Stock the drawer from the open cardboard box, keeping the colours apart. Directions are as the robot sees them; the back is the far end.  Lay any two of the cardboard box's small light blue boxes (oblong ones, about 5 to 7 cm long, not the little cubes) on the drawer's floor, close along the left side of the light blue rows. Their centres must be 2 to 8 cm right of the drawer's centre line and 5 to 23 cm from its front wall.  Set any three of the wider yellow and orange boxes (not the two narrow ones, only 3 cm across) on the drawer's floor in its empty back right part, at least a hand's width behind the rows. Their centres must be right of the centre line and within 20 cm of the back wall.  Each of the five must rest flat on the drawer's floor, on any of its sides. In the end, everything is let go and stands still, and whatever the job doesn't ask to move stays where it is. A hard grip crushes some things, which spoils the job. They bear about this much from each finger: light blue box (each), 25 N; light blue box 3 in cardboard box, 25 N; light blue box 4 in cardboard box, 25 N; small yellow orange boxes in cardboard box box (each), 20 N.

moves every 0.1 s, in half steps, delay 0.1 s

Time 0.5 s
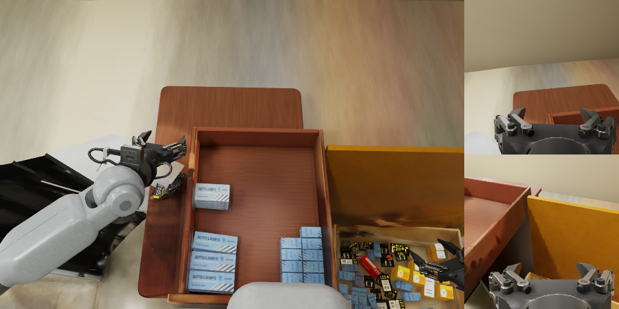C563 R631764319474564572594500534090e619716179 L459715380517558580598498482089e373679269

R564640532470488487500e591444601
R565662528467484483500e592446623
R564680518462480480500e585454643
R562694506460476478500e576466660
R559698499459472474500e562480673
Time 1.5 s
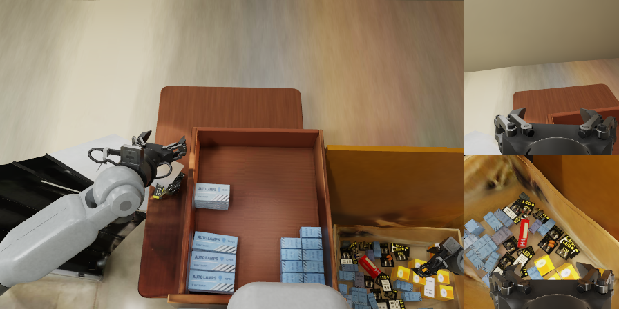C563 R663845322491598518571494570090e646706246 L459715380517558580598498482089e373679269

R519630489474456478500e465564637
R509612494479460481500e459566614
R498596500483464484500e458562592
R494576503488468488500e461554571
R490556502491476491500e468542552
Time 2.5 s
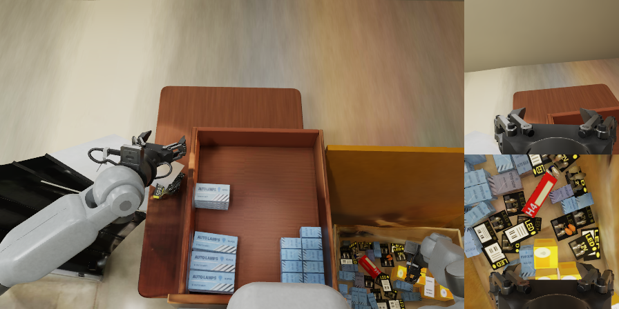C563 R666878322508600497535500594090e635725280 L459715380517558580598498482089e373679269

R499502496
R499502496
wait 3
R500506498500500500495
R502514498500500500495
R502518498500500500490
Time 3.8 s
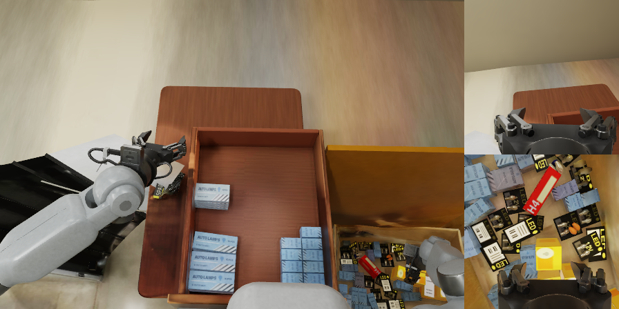C563 R667884320508600496535500594073e632730282 L459715380517558580598498482089e373679269

R498532500500498500490
R498528502500498500493
R498528502
R500528502
R500526500
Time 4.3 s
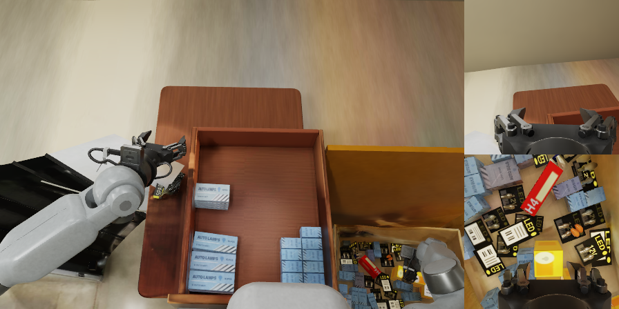C563 R668890320508600497535501594061e628737283 L459715380517558580598498482089e373679269

R498522500
R496512503502500500495
R498504502502502500495
R498500502500502500490
R502498502500500500490
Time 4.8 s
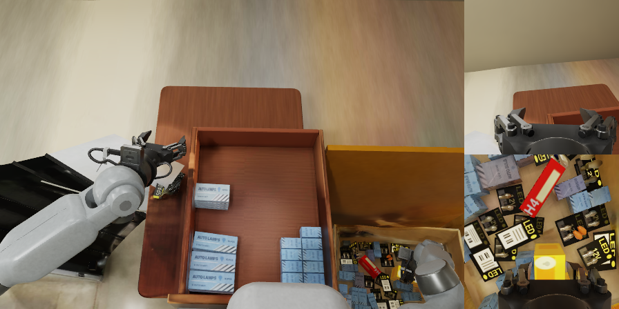C563 R667894320508600497535500594057e626742284 L459715380517558580598498482089e373679269

R502500502500500500490
R500500502500500500490
R498500502500500500490
R498500502502500500490
R498500502502500500495
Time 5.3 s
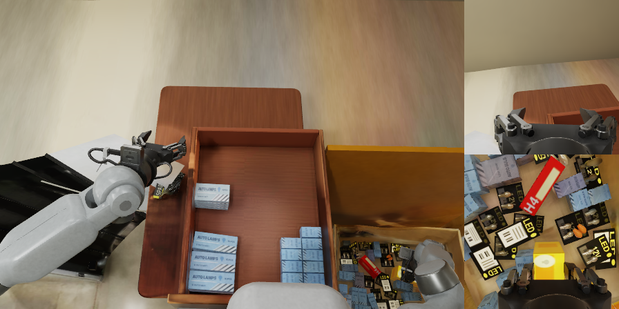C563 R668894320508600496535501594046e626742284 L459715380517558580598498482089e373679269

R498500502500500500495
R498488502500500500495
R498476502500500500505
R503476504
R507474505
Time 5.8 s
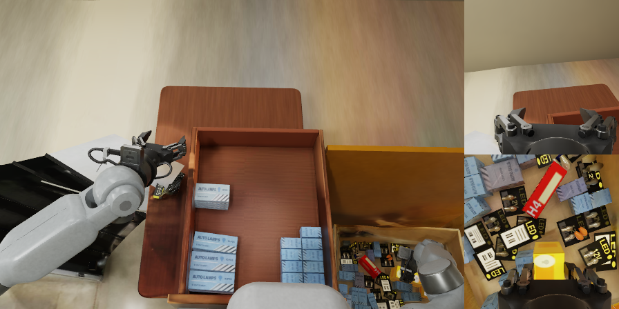C563 R666892320508600496534501594046e627739284 L459715380517558580598498482089e373679269

R505472503
R505466505
R507464505
R505466503
R503466504
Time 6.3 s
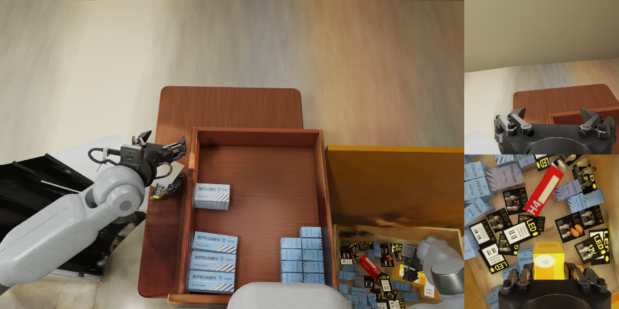C563 R667885320508600496534501594046e632732282 L459715380517558580598498482089e373679269

R503466504
R503466504
R502466502
R500464502
R500464502
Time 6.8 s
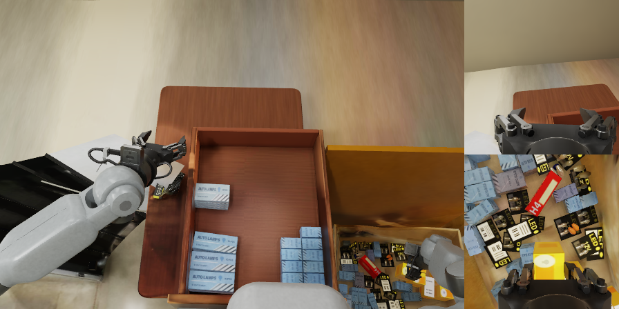C563 R666878320508600496534501594046e635724279 L459715380517558580598498482089e373679269

R500466502
R502472502
R500472502
R498470500
R496468503
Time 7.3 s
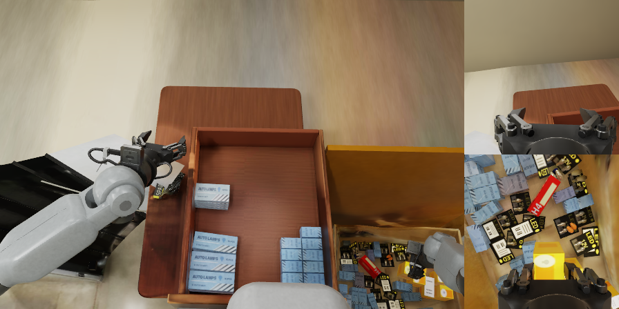C563 R666871320508600496534501594046e638718276 L459715380517558580598498482089e373679269

R496466503
R496466503
R496466501
R496466501
R498474502
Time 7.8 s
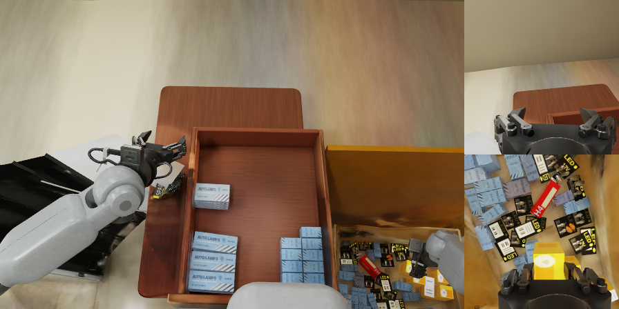C563 R664864319508600496534501594046e641713271 L459715380517558580598498482089e373679269

R501486504
R502494502
hold
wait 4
R493494507e500498502
R472480531499500504500e498492510
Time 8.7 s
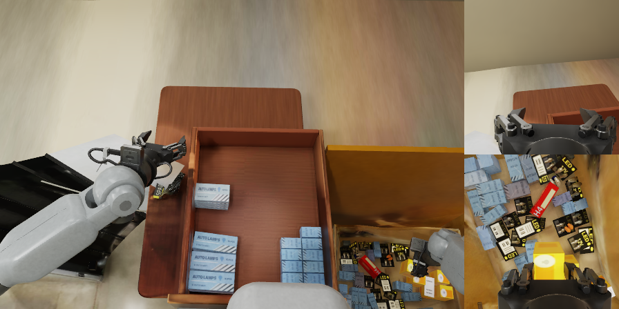C563 R664861320508600497535500594046e642711270 L459715380517558580598498482089e373679269

R445456561499498508500e492482526
R420428596500494510500e488468540
R401398617498492512500e483454549
R394370626498490512500e478440552
R396342622498488510500e475424548
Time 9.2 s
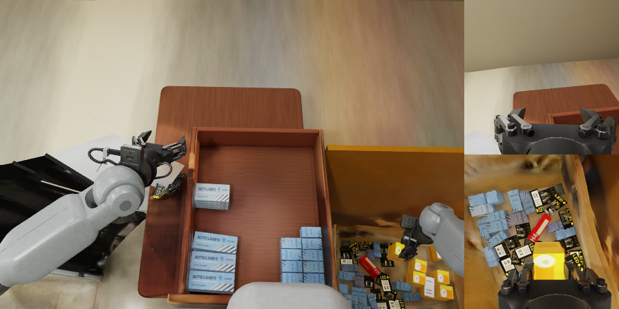C563 R648845335500600492532508594046e640704276 L459715380517558580598498482089e373679269

R402318609497488507500e474410541
R409304589499490504500e472400529
R419298567498492502500e470396515
R434304545498492500500e470398505
R448322528498494498500e471406494
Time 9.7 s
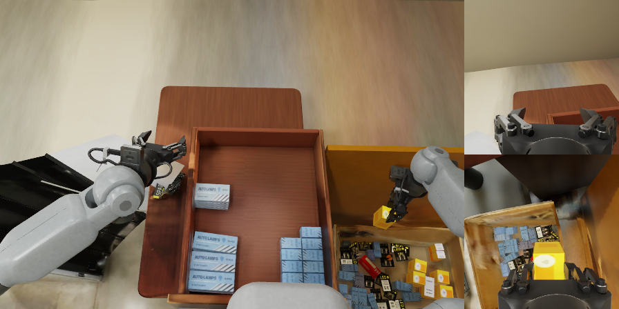C563 R627806352495599486526515595046e634685283 L459715380517558580598498482089e373679269

R461348512e474420490
R472384504500498498500e480438487
R484428501e487462492
R492470503e493484497
R498492500
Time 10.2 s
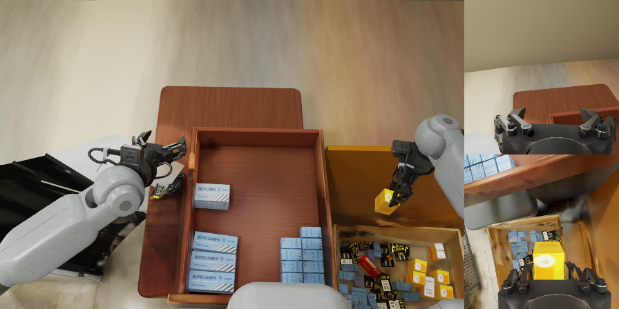C563 R618774354496599484524517596046e629668281 L459715380517558580598498482089e373679269

hold
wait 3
R494492515500500498500e490496514
R478476552503496491500e468486539
R445460600510492486500e437476573
R398450637514486484500e406474598
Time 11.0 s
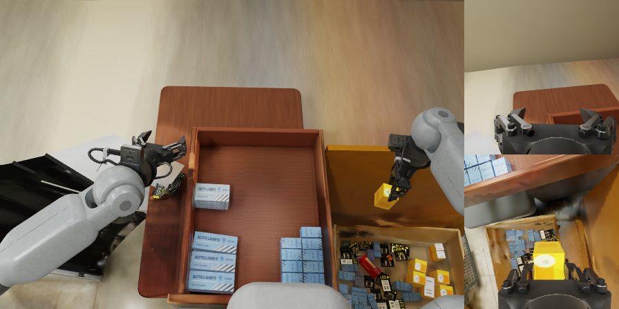C563 R616770360500599485524515596046e624666286 L459715380517558580598498482089e373679269

R348452653514480484500e379484616
R299466649515478490500e361498619
R266488624512476496500e355512608
R265506592508476499500e360524591
R295516559504480501500e383528569
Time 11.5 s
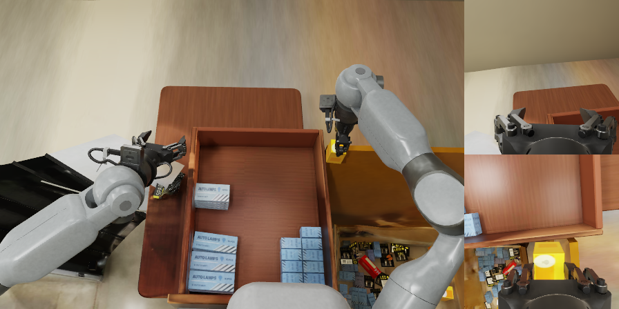C563 R581761391510599496512502599046e599663308 L459715380517558580598498482089e373679269

R361516528503488504500e425522540
R437510510500494502500e468510515
R485504504
R496500503
R496500501
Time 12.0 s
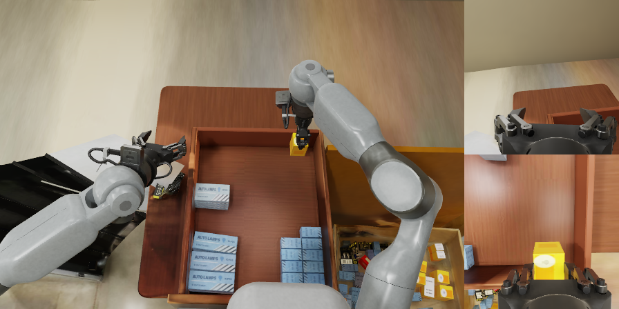C563 R553763398509600499503500600046e583667318 L459715380517558580598498482089e373679269

R496502501
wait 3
R498512500
R498524500
R500532500
R500534498e490500502
R502532498e488496502
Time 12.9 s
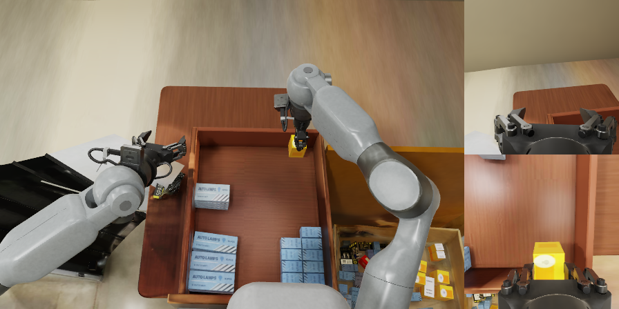C563 R552768398508600499503500600046e583669318 L459715380517558580598498482089e373679269

R508530499
R504524499
R502528498
R502532498
R502534498
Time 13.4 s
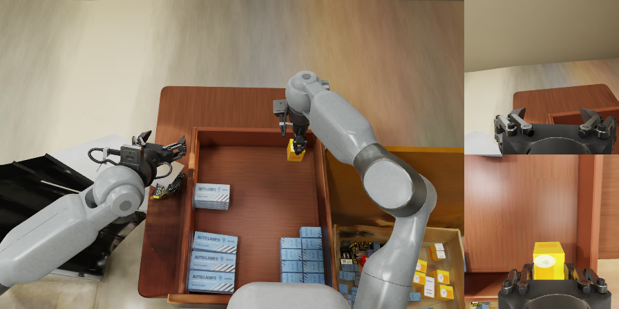C563 R552774399509600500502500600046e581670319 L459715380517558580598498482089e373679269

R502534498e490504504
R504534497e490502504
R506532499
R504526497
R502528498
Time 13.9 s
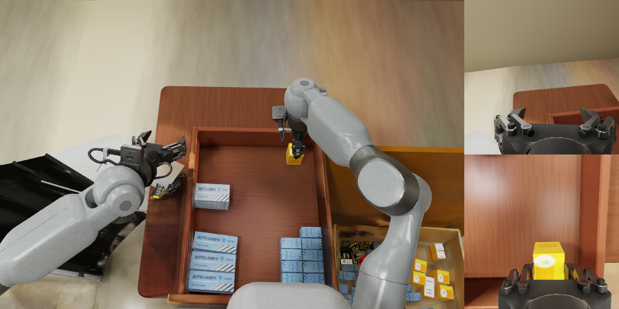C563 R552782398509600500503500600046e580673321 L459715380517558580598498482089e373679269

R502530498
R502532498
R502530498
R502526498
R502522500
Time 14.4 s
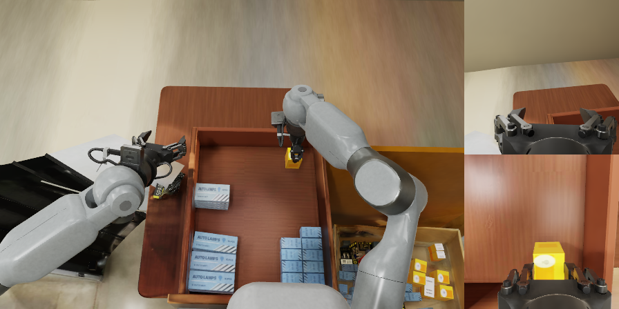C563 R552788398509600499502500600046e580676322 L459715380517558580598498482089e373679269

R502520500
R502516500
R502514500
R502514500
R502514500
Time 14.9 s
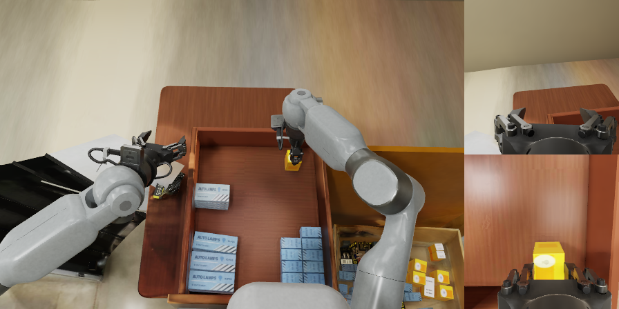C563 R552792398509600499503500600046e580678323 L459715380517558580598498482089e373679269

R502514500
R500512500
R500512500
R500512500
R502512502
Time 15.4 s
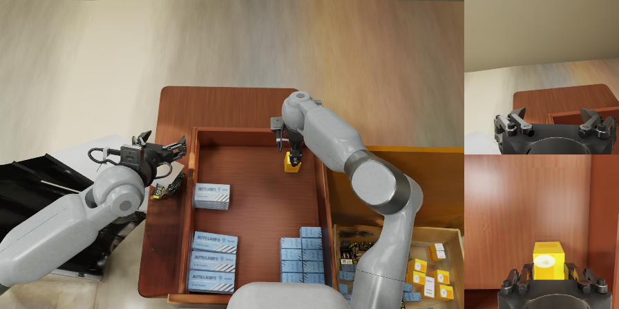C563 R552795398509600499503500600046e580680323 L459715380517558580598498482089e373679269

R502510502
R500510500
R500510500
R500510500
R500510500
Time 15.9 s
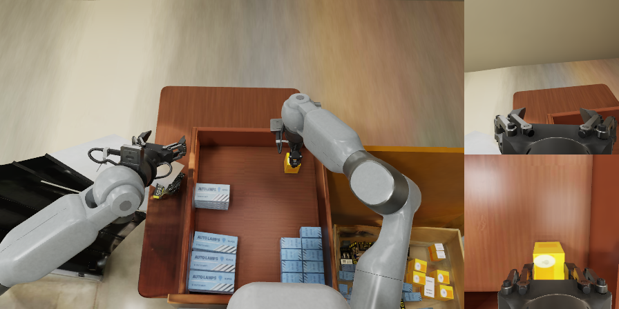C563 R552797398509600499503501600046e580681324 L459715380517558580598498482089e373679269

R500512500
R500510500
R500504500500500500516
R500500502500500500516
R500500502500500500513
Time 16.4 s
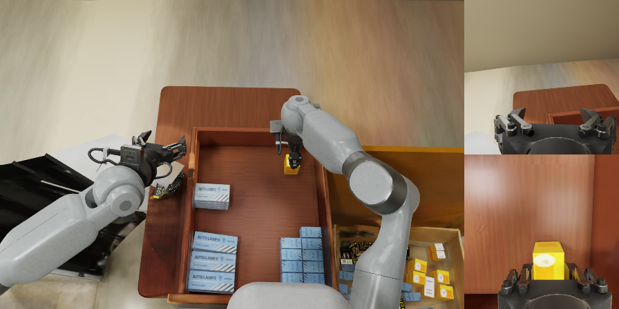C563 R552799398509600499503501600049e579682324 L459715380517558580598498482089e373679269

hold
hold
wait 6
R501458504e505476493
R501364508e504426475
R500282510e503386457
